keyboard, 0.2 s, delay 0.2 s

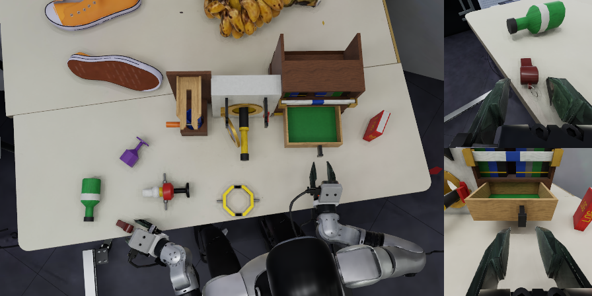R 267 1022 156, -2 18 98, 100 -1 2, 33. L -249 1091 -14, -81 44 39, 44 0 90, 48. Camera 1106, 0 98 20, 100 0 0

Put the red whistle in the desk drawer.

L> a4 f2 w3 x1
